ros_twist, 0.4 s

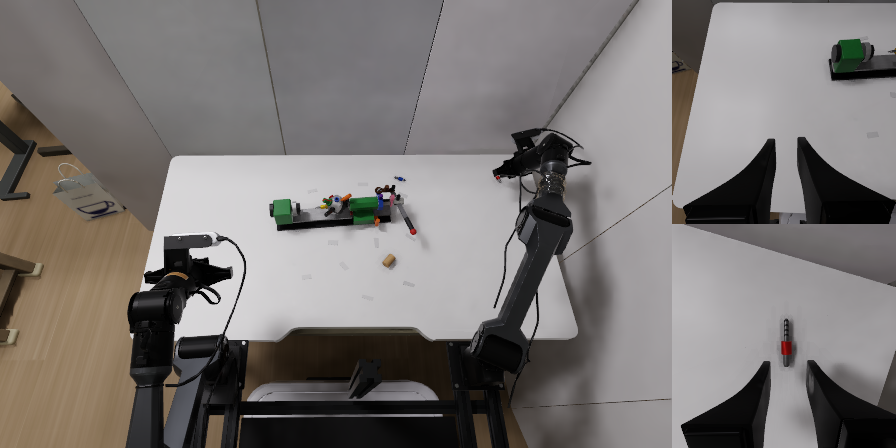R 545 -493 56, 33 10 -94, 29 -96 0, 28. L 168 317 260, 64 4 -77, 6 -100 0, 17. Camera -126 32 1012, 46 0 -89, 0 -100 0

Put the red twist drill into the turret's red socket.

right_twist: {linear: {x: 0.015, y: 0.001, z: -0.060}, angular: {x: 0.00, y: 0.00, z: 0.00}}
right_gripper: {position: 0.027}
left_twist: {linear: {x: 0.000, y: 0.000, z: 0.000}, angular: {x: 0.00, y: 0.00, z: 0.00}}
left_gripper: {position: 0.018}
